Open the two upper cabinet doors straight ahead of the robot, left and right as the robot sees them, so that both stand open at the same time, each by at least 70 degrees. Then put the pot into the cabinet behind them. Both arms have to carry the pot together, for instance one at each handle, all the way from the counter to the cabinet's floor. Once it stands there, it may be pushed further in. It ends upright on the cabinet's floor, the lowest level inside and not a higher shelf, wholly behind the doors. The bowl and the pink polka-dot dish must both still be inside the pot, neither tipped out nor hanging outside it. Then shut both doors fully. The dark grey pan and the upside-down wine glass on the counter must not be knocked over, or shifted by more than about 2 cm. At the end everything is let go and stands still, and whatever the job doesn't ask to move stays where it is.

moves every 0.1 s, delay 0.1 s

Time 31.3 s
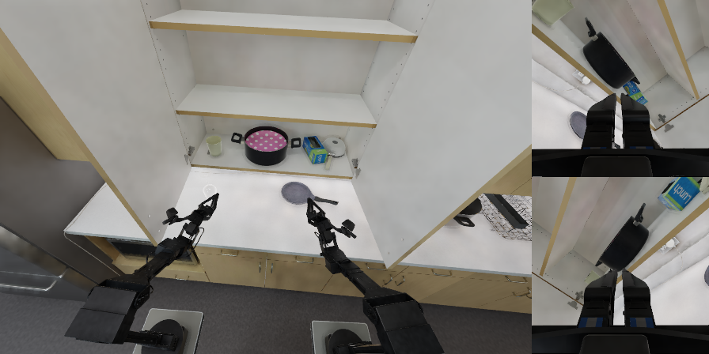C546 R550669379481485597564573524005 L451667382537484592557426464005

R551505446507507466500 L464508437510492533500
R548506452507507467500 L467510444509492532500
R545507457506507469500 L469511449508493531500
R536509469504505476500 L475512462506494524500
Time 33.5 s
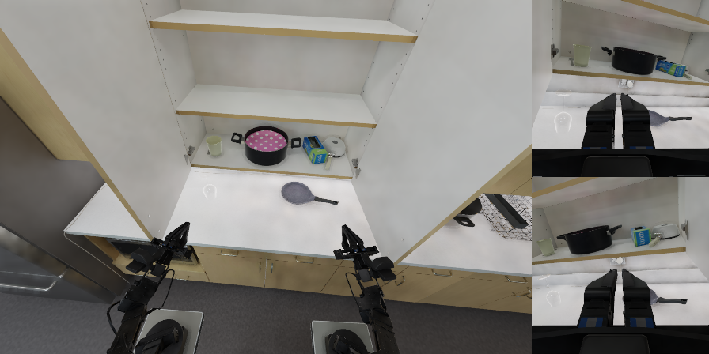C546 R576668348485484598597515517005 L432668349532484593592483465005

R533495448501514494500 L481494472502485506500
R540492445501515492500 L473491470501484507500
R542491446500515491500 L469488471501484507500
R545488451499514492500 L462485474500484507500
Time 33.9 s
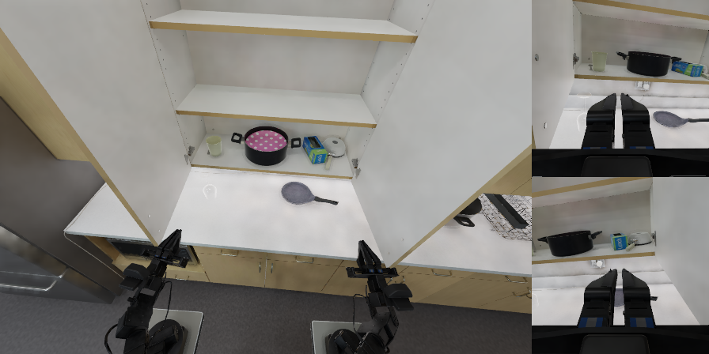C546 R587664330500482598600508502005 L426665340519483597597491479005

R547486456498512494500 L460483476499486507500
R552478467499507495500 L455477483499489506500
R557474475499505497500 L452472488500492506500
R559470487 L450468495500497503500
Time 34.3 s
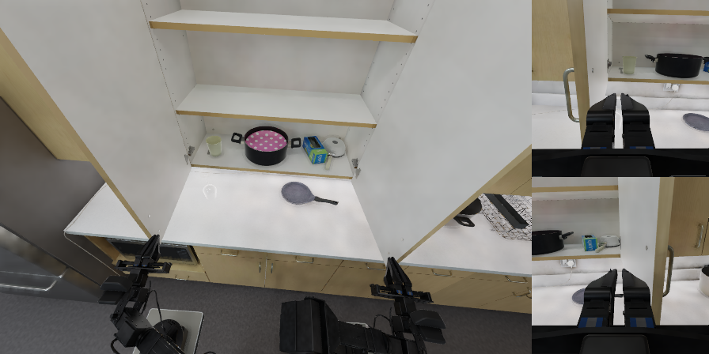C546 R602660316513483598599500487005 L413660333505483598600497495005

R560467495 L447465500
R555465506500499500500 L446463504
R549464514 L447463507500501500500
R533471529501491499500 L460471522500508500500
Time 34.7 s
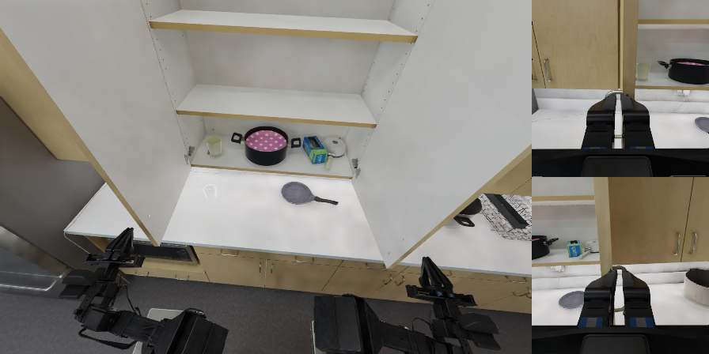C546 R622650312515483597599500485005 L395650333503484599600499497005

R521477542501484499500 L473478537501515501500
R503485546500477499500 L495486545501523501500
R491489544500474499500 L509488544501526501500
R478492528501483499500 L519490529501517501500
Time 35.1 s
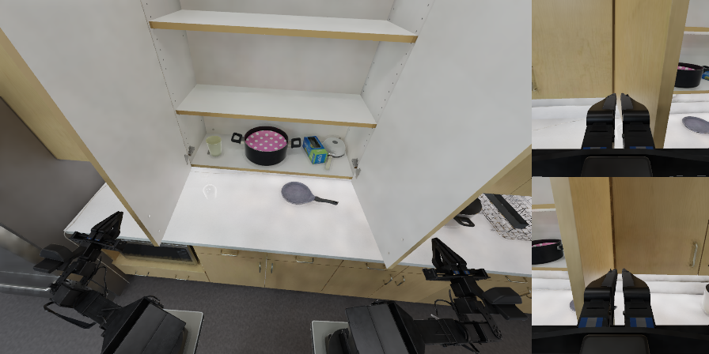C546 R631643324499483599600500501005 L385644344518484597598497481005

R469493516501492499500 L526491518501509502500
R464493506 L532492509501503502500
R459494503 L536492505
R454495503500501500500 L541494503
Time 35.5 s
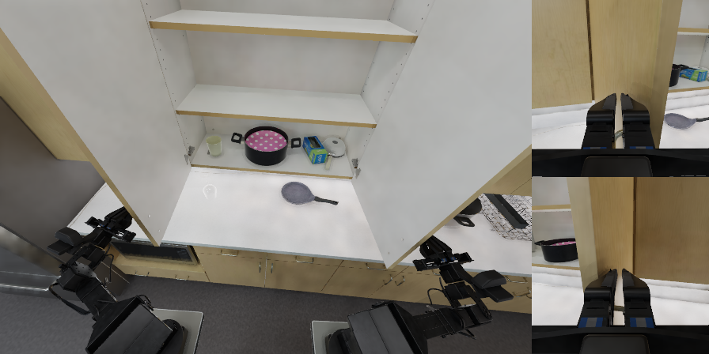C546 R622642332485483597599500515005 L395643353533484593594498466005

R448496505 L545495503501502501500
R442497506 L553495505501504501500
R438497507501498500500 L557496506501505500500
R432497512501495500500 L561496509501505500500
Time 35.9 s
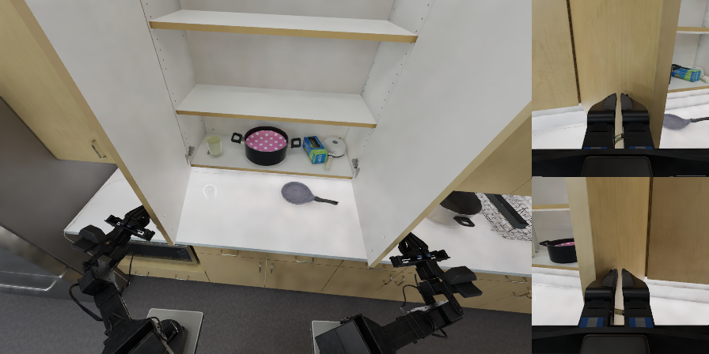C546 R605642334486484598599499514005 L410642354535485592593499464004

R428498516501494500500 L563496513501505500500
R426498521500493501500 L564497518501505500500
R427499524500493502500 L564497521501505499500
R430499530500494502500 L562497525500505498500
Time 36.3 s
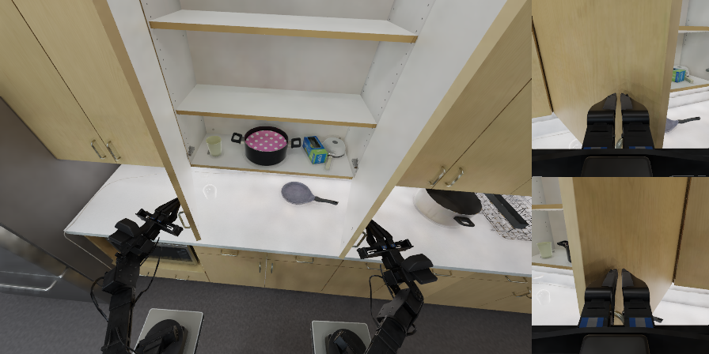C546 R584641340481483597598498519005 L429642358540484590591500459004

R432500534500494502500 L559498529499505498500
R435501539499494502500 L556494534500505498500
R439499544498494503500 L554492537501504498500
R444496549498495504500 L552490540501503497500
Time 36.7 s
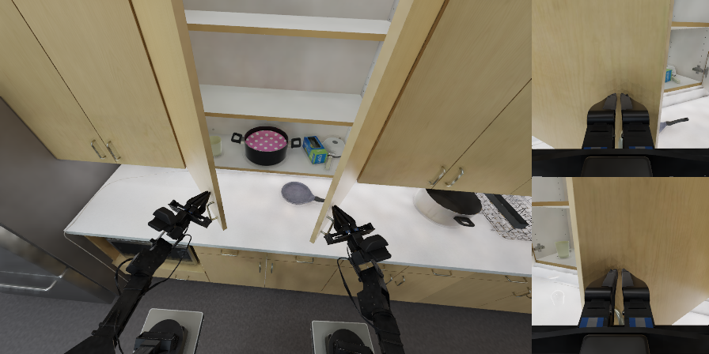C546 R558643354472484595596496528004 L454644369547485587588501453004

R446494552500496504500 L550490543501503497500
R450493556500497504500 L547489546501503497500
R452492558501497504500 L544488549502502498500
R457490561501497503500 L540487551502502498500
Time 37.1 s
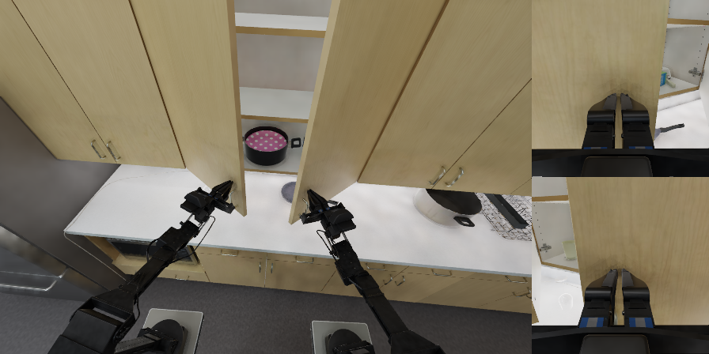C546 R540645374468486594595498532004 L472645384550486586587500450004

R460488563502498502500 L538487552502502498500
R465488563503498502500 L534485552503502498500
R469487563503498502500 L531484552504502499500
R475486561503497501500 L526483552504502499500
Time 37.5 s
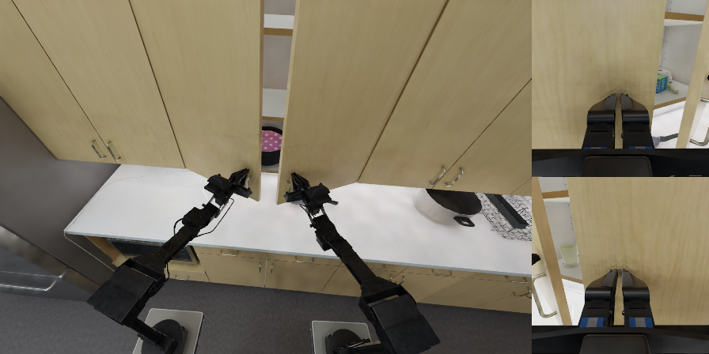C546 R528646398466487593594500534004 L486647403551487585586499448004

R479485559503497501500 L522481552504502499500
R485483553503498501500 L518480549504502499500
R491482549504499501500 L515478546504502499500
R496480542504499501500 L509476540504501499500
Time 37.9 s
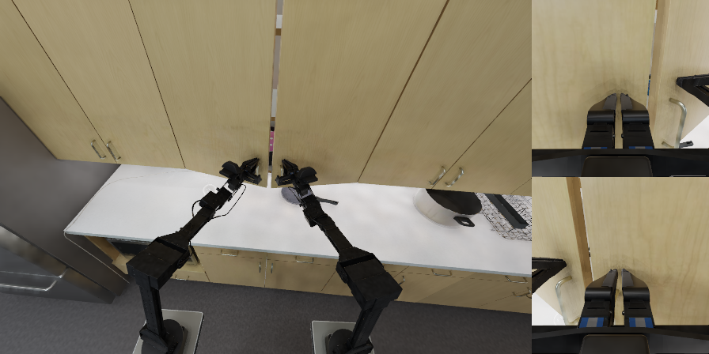C546 R521647417463488592593501537004 L494648419553487584584499446004

R500478538504499500500 L503475536505500499500
R503478527504500500500 L498473526505500499500
R504477519505500500500 L495473518505499500500
R504476508505500500500 L493473508505499500500
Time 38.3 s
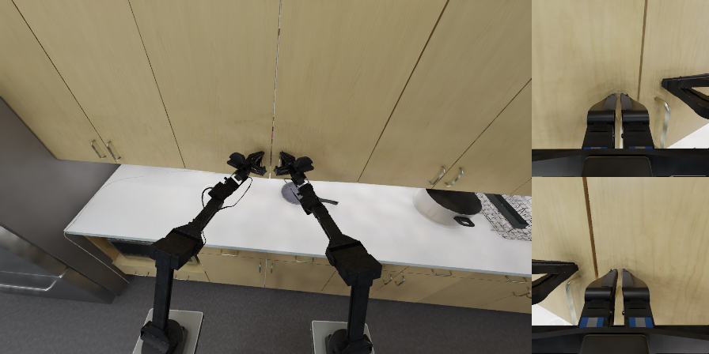C546 R520648432462488592592501539004 L500649434555488583583498444004

R504476501504500501500 L493472501505499499500
R504474497504501501500 L492472498505499499500
R505475497504501502500 L491472498505499498500
R504475497505500502500 L491472497505499498500
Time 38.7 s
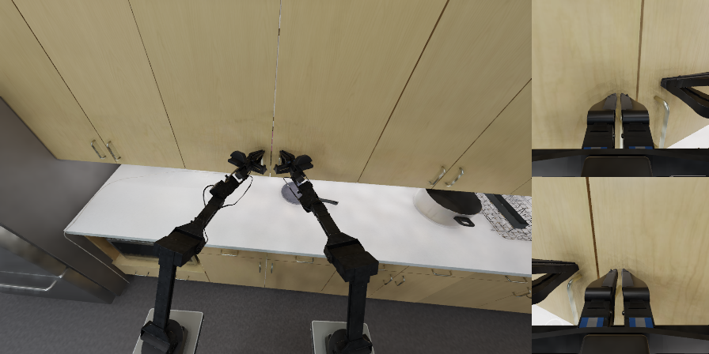C546 R520649434462488592592501539004 L500649436555488583583499444004

R504475496505500501500 L491472497505499498500
R504478496504500501500 L492474497504499499500
R504483497 L495476496504500499500
R502484497 L497482496
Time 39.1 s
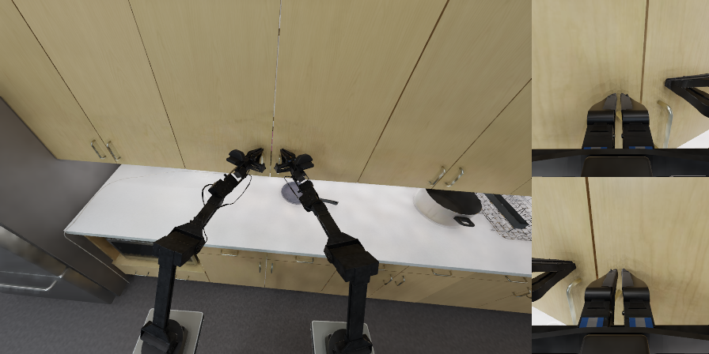C546 R520646434462486591592500539004 L499646436554486583584500445004

R501487497 L500489496
R500494498 L500495498
R500498499 L500498499
hold
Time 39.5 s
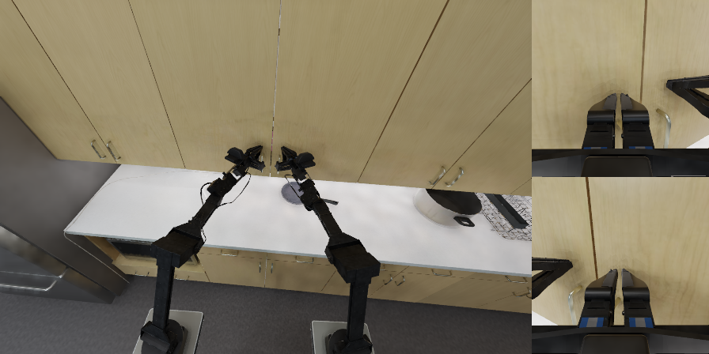C546 R521643433462484591592500539004 L498643435554484582583500445004

hold
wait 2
R500501503 L500500503
R500501506 L500500506
R501502508 L500502508
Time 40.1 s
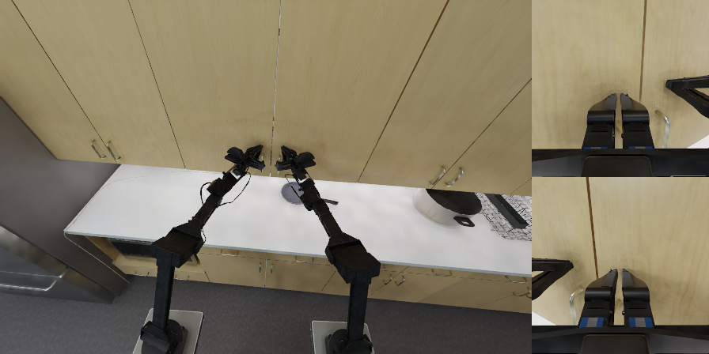C546 R520642433462484591592500539005 L498642435555483582583500445004

R501508509 L500508510
R501516510 L501518511
R500520511 L502522511497499501500
R500522510 L501525511497499501500
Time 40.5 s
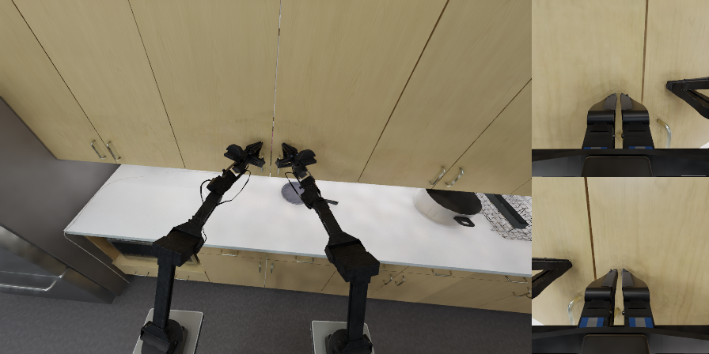C546 R521639434462482591592500539005 L498638436555481582583500444004

R500523510 L502524511
R501523510 L502524511
R502524511 L502525510
R501520509 L501521508
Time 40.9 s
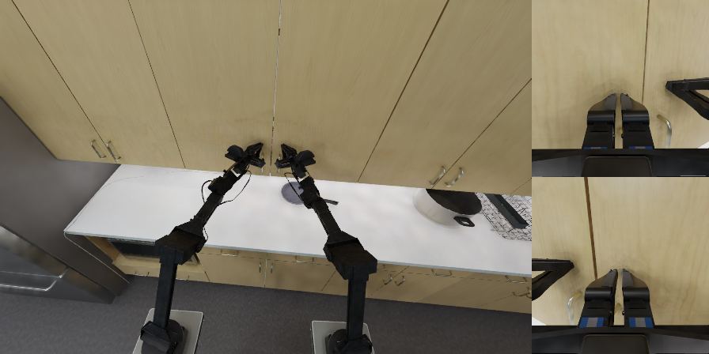C546 R520641436461482590592500539004 L498641438554482582583500445004

R500500500500500500500 L500500500500500500500
L500500500
hold
R500502501
R505502493 L495501493
R509503485 L491501485
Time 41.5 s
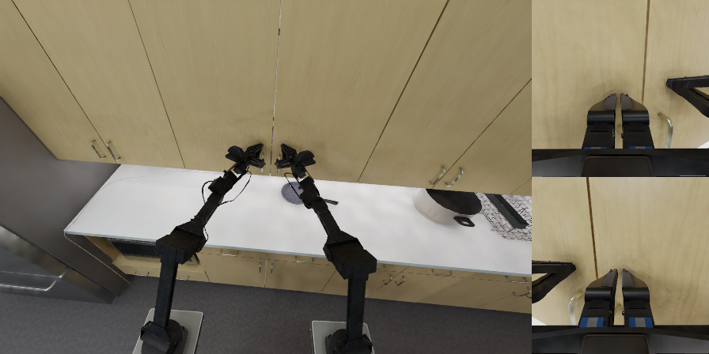C546 R520641436461481590592500540004 L498642438554481582583500445004

R514502471 L483502473
R518505464 L478505466
R518506466 L479506468
R514508472 L483507474
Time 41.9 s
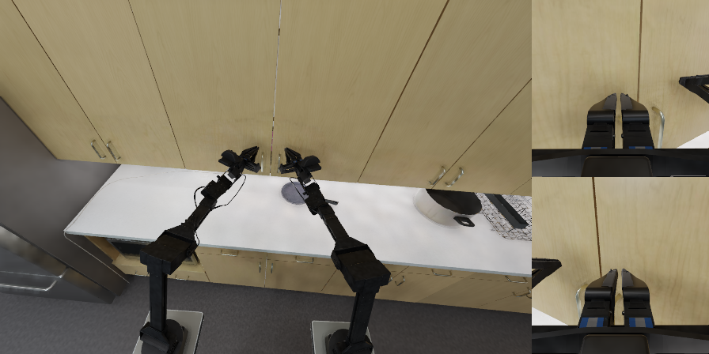C546 R525639426461481590592500539004 L493640429554480582583500445004

R507510484 L491510486
R502511494 L497512495
R500511499 L500513500
R500511500 L500512501
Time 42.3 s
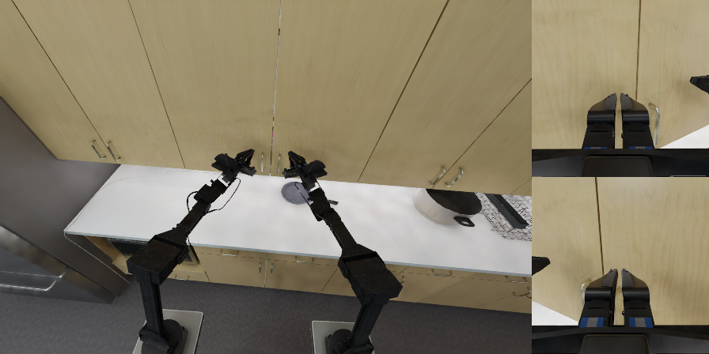C546 R527639420462480590592500539004 L489639423554480582583499445004

R500510500 L500510501
R500510500 L500511502
R500508501 L500509502
R500505501 L500507501
